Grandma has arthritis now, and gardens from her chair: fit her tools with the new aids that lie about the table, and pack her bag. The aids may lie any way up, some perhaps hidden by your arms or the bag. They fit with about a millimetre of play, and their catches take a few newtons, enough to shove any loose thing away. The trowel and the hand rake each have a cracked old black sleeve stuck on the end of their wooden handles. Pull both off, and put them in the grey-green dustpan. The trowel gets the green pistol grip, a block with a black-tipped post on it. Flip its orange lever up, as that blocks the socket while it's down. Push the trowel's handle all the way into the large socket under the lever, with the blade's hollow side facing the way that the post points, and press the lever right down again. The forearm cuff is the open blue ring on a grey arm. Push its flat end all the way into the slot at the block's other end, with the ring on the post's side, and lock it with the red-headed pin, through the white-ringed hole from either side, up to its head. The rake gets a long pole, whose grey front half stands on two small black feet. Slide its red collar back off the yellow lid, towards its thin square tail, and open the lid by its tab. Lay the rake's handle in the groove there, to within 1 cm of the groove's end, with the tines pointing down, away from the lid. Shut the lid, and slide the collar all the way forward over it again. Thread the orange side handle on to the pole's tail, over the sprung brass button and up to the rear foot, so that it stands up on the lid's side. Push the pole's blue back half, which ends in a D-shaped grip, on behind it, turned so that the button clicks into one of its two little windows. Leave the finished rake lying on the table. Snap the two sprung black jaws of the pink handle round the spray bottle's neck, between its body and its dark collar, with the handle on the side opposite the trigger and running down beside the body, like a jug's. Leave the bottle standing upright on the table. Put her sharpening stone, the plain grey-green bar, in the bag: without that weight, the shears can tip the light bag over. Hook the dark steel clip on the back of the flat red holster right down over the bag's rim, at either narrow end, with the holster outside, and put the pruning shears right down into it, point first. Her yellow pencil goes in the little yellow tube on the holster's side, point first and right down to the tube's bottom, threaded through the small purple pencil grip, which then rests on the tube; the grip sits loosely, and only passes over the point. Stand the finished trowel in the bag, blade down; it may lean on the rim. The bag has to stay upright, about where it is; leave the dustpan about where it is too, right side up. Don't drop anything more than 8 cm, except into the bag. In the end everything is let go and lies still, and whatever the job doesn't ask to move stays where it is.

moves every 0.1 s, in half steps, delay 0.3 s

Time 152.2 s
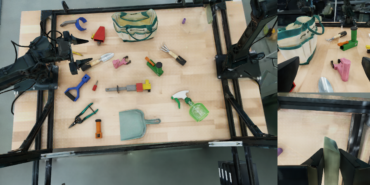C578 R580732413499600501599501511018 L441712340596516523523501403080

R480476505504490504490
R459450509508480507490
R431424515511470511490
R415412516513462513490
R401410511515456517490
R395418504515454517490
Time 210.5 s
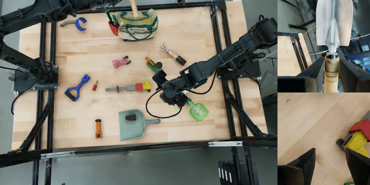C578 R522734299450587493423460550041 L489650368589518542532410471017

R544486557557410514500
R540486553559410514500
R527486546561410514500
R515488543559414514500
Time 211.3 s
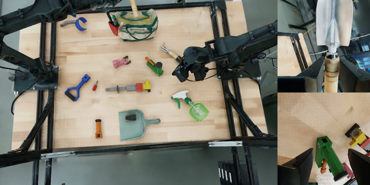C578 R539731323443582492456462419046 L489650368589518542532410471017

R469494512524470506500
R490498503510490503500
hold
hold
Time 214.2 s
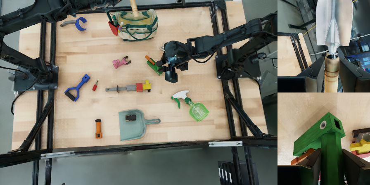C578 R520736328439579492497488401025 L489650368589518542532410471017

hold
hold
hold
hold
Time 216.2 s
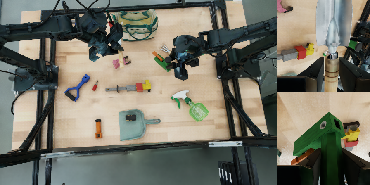C578 R531722326442582494495489401025 L478701334569572494569437535017

R481458380559520486490 L604564498494498506490
R457482401544510497490 L592546505
R429504429524504502490 L572534505
R427520455508500501490 L536516503
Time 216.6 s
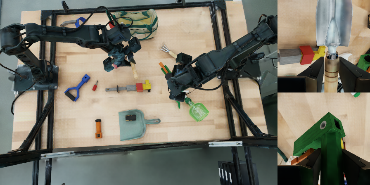C578 R531713301466589530478523405025 L495722329559579484576452544017

R440518468 L512504501
R469508486
R488502497
hold
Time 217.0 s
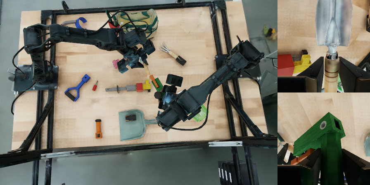C578 R519715291466585539475532409025 L504727330558580485576453545017

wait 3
L496498496498502500490
L493496491496502500490
L488486493504498504490
L484474495512492507490
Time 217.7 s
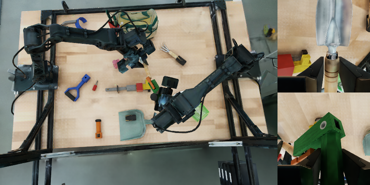C578 R517716290467585540475533409025 L504727330558580484576453545017

L484468495517490509490
L484468495517488509490
L484470495519488509490
L486470493519488509490
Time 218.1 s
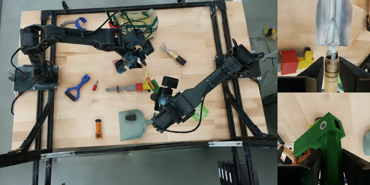C578 R517716290467585540475533409025 L501723328555583491577454544017

L489470491519486509490
L489470489519486509490
L489470487519486509490
L491470485519486511490
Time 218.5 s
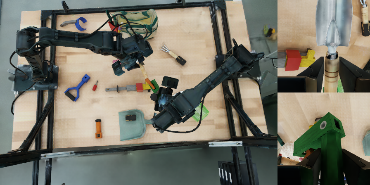C578 R517716290467585540476533409025 L499717327550586504577453544017

L491474483521486512490
L493472481521486512490
L495476480521486512490
L496476478521488512490
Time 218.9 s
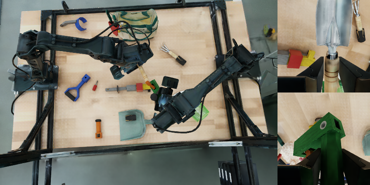C578 R517716290467585540476533409025 L496710324542588523576452544017

L499482480516490507490
L503488482510494505490
L503496490504496502490
L500498496
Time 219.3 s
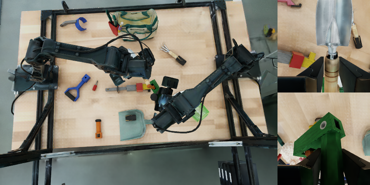C578 R517716290467585540476533409025 L496706320534586537576452543017

L497508512
L496516526
L495526542
L492528552
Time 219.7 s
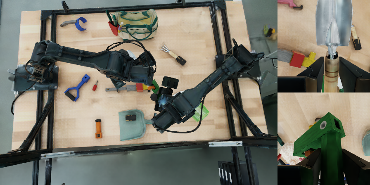C578 R517716290467586540476533409025 L496705318532586541576451543017

L497532546
L501534536
L507530519
L511526509
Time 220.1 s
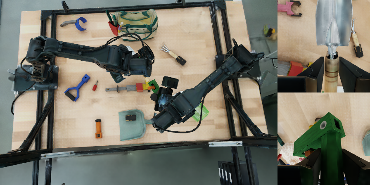C578 R517716290467586540476533409025 L495711328531586541576451544017

L508514503
L502506500
hold
hold
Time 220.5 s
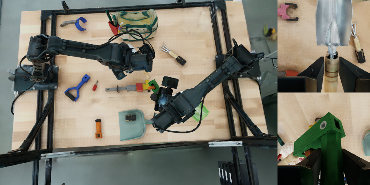C578 R517716290467586540476533409025 L496715330532586541576451544017

hold
L502500494502502500490
L505500490504500500490
L509502487
L511504487502500500490
L511502487
L509502487
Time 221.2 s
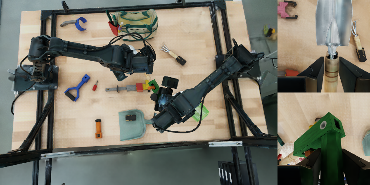C578 R517716290467586540476533409025 L497715328532585542576451542017

L513504481
L516504473
L518506469
L518508469
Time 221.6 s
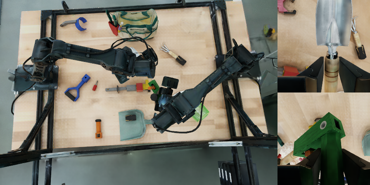C578 R517716290467586540476533409025 L500716325532585542576450542017

L520506467
L520506467
L516504473
L514502479
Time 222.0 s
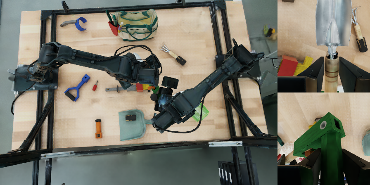C578 R517716290467586540476533409025 L503717320532585542576450542017

L509502485
L507504488
L505502492
L502502496
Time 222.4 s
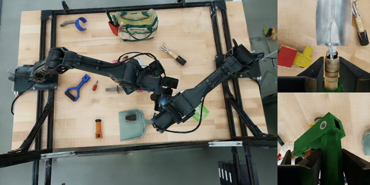C578 R517716289467586539476533409025 L506718315532585543576451542017

L500502496
hold
L502502494
L502500496
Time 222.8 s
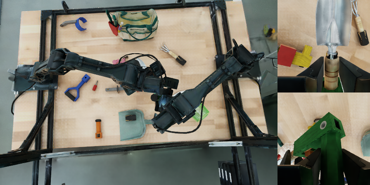C578 R517716289467586539476532408025 L506718315531584543576450542017

hold
hold
hold
hold
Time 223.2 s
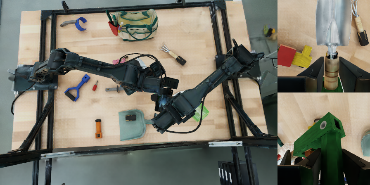C578 R517716289467586539476532408025 L506718315531584544576450542017

hold
L500500500500500500516
L500500500500500500516
L500502496500500500514
R502502494 L500500506
R502500496 L497498508
hold
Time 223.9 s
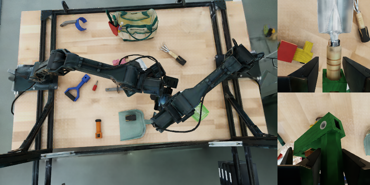C578 R516716290467585540475533409025 L507718313532585542576451541031

hold
hold
hold
hold
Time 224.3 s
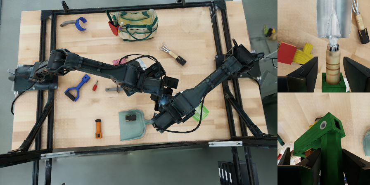C578 R517716290467585540476533409025 L506718314532585543576450542032

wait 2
L494486494
L491474485
L468450476502506500500
L448434468504512500500
L412454474516536501495
L389480486528558502495
L401496489544576503490
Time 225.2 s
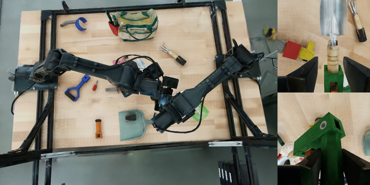C578 R517716290467585540476533409025 L501709309533584543578450538032

L429488483552582502492
L468484478560580502489
L492484473564578503492
L529480466568572501490
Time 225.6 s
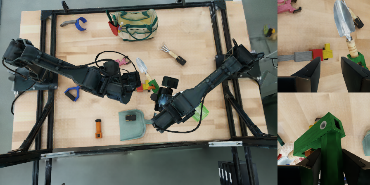C578 R517716290467585540476533409025 L484705306550576542585448494023

L555480460572568501494
L587480456566556501495
L606484453560544500500
L599484459542530499494
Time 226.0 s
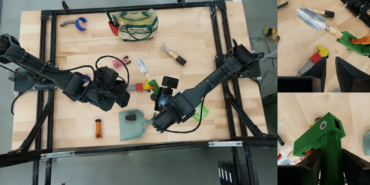C578 R517716290467585540476533409025 L485702299572559538564466431010

L583488468532520498500
L543494485514508499500
L514500497
hold
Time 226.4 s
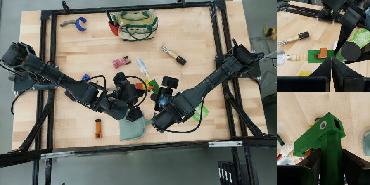C578 R517716290467585540476533409025 L504699289582546534540496408000

hold
hold
L506506506502500500500
L509514513
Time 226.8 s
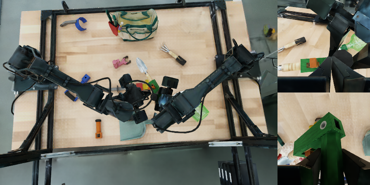C578 R517716290467585540476533409025 L508699288583545534538500407000

L511524517
L511530517504500502500
L502522522
L494516530
L488510533
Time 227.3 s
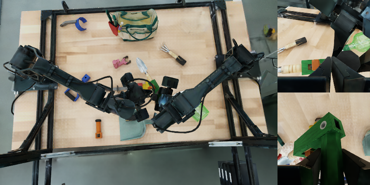C578 R517716290467585540476533409025 L509703291583544535538501408000

L486508533
L487512535
L490514533
L494518532
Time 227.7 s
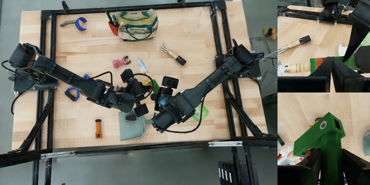C578 R517716290467585540476533409025 L508705297583544535538502408000

L496526532
L500524526
L505524520
L505518514
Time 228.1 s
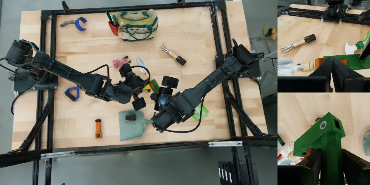C578 R517716290467586540475533409025 L506708302583544534538501407000

L503514508
L500508504
L500508504
L498506502
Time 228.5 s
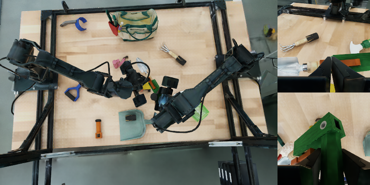C578 R517716290467586540476533409025 L507711306583544534538501407000

L498506502
L498506502
L498506502
L500506502
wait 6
L486492495
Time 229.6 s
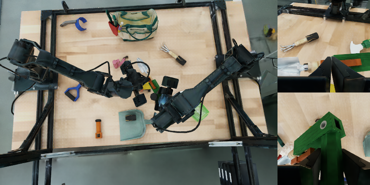C578 R517716290468586540476533409025 L507711306583544534538501407000

L473484488
L443476506506498506514
L424466527509496513505
L417472566516492523500
L421482591520490532500
L420488603521490538506
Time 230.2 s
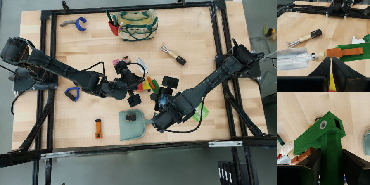C578 R517716290467585540475533409025 L497708308580547538539507408007

L417490598521490540507
L411494596517490543507
L409496592515490547500
L405498587510492551500
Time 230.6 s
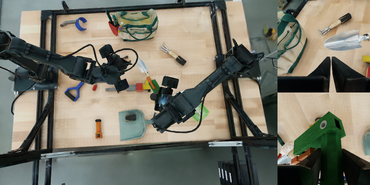C578 R517716290467585540476533409025 L481707327563559550541530414004

L404498583508492551500
L398504579502492554506
L394506577498492558506
L391512568490492559507
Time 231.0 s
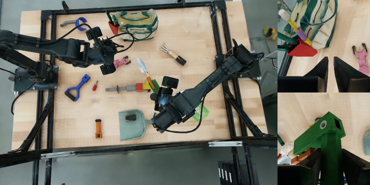C578 R517716290467585540476533409025 L464707344539571559533548419007

L389514566486490561500
L386522556475492562506
L384522550468492560500
L381528540456492557506
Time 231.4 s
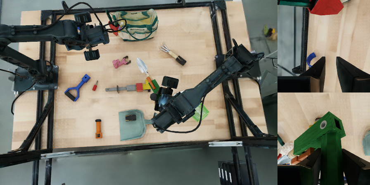C578 R517716290467585540476533409025 L439710360498583555514555418015

L379530531450490555505
L389540536443490546510
L402546545439490538508
L456554575458492521511
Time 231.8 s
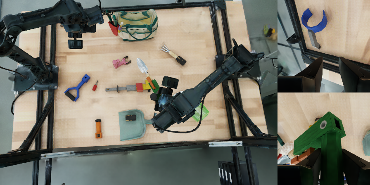C578 R517716290467585540476533409025 L418715368464587533501536407021

L503556600479496509507
L527548594496500500507
L528536578
L519516541
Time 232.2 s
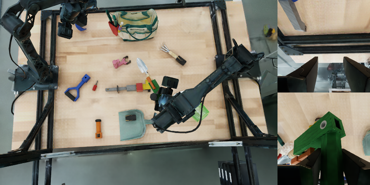C578 R517716290467585540476533409025 L404727381443582499504502400035

L509504517
L504498502
L504498502
L504496502
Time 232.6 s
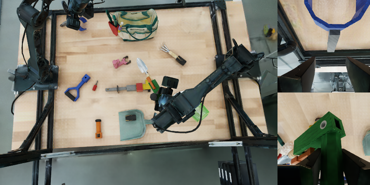C578 R517716290467585540476533409025 L407732391443582499503501400038

L504496502
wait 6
L490514499498500502500
L480528499
L468542496
L464548497
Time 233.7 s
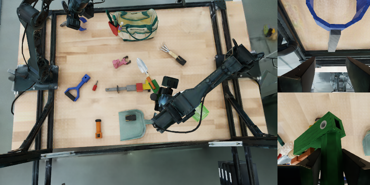C578 R517716290467585540476533409025 L407732391443582500503501400038

L466544500
L470538500
L480524501
L488516501
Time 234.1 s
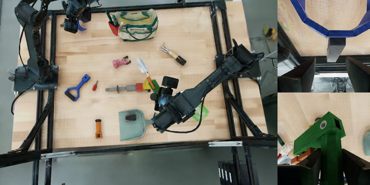C578 R517716290467585540476533409025 L400741391443582499503501400038

L494506500500498500462
L496502500500498500462
L498500500500498500475
L500500500500500500489
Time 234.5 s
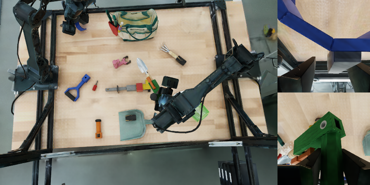C578 R517716290467585540476533409025 L398744391443582499503501400032

L500500500500500500489
L500500500500500500489
L500478500
L500454498
L498428500
L498414498
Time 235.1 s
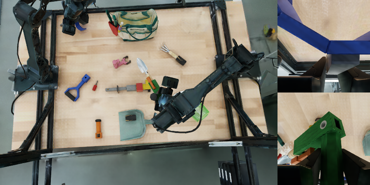C578 R517716290467585540476533409025 L398743391443582499503501400012

L498444500
L498480500
hold
hold
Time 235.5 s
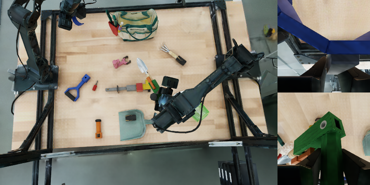C578 R517716290467585540476533409025 L397729390443582498503500400012

hold
hold
R485494513487520507490 L521476489507494490490
R472486528473540516490 L542454479514488479490
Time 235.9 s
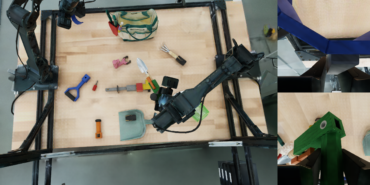C578 R517716290467585540476533409025 L397729391444583499503501400012

R455476545456564525490 L569428467523482464490
R446470554450574528490 L583416456525480456490
R440468560446580530490 L590412448522478449490
R441468562446580530490 L590418442518478447490
R441468564446580528490 L591422438512478443490
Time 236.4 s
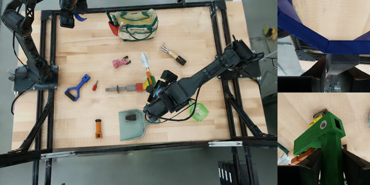C578 R510713295468589532446510417025 L407719386458591504513510401012

R441466566444580528490 L591424434508480442490
R443464568444578528490 L591424428500482442490
R443466570444578528490 L590424424496486442490
R443462574442578530490 L586428420488488441490
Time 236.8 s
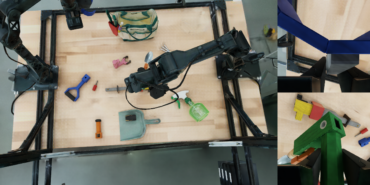C578 R497707306464592518412472462025 L425703375491599511533513407012

R442464576440578530490 L584428416484490441490
R444464580440574530490 L583434410476494444490
R446460582440572530490 L581438404472498444490
R453468573448560526490 L566454415471502454490
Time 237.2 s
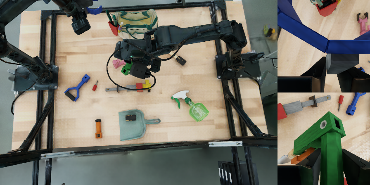C578 R483699320452588506416453527025 L443688360529595508545494411012

R462472559456548521490 L553466428475504464490
R480486531475524512490 L527484460485502481490
R493494510492508503490 L509494487494500494490
hold
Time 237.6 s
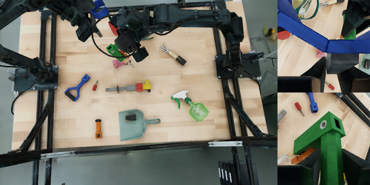C578 R472691337438578500451461578025 L457677343560580493540463416012

hold
hold
hold
hold
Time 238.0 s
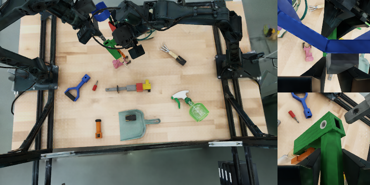C578 R470690339435576499457465583025 L460675340564576490538457418012

hold
L502504496502502498490
L505508492
L507512492502502498490
L506514494
L506514496
L506516496
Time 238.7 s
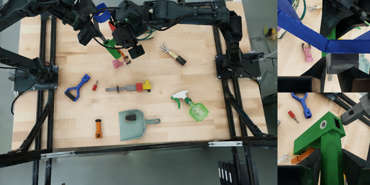C578 R470690339435576499457465583025 L460677339564576490536458417012

L508522495
L512526495
L512524495
L510520495
